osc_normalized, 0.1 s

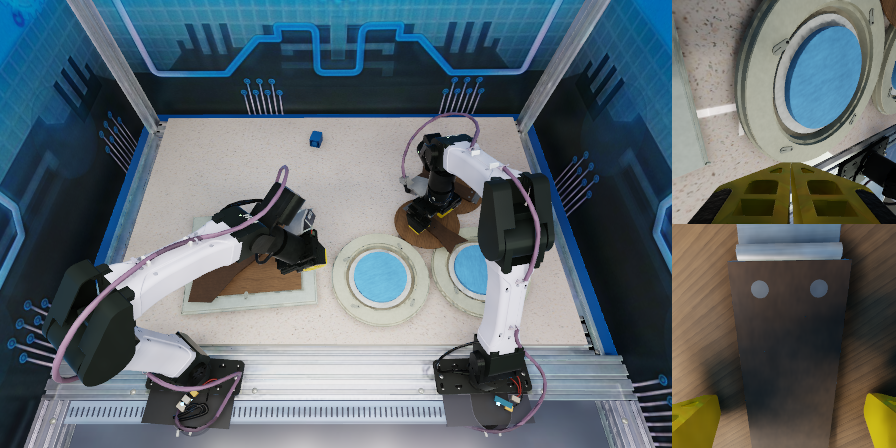R 369 -238 31, -13 -3 -99, 61 -79 -5, 73. L 213 39 119, 3 -60 -80, 8 -79 61, 0. Camera -108 4 844, 50 0 -87, 0 -100 0

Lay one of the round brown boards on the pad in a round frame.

[0.007, 0.004, -0.003, 0.004, -0.006, 0.001, -0.59, 0.000, 0.000, 0.000, 0.000, 0.000, 0.000, 1.00]
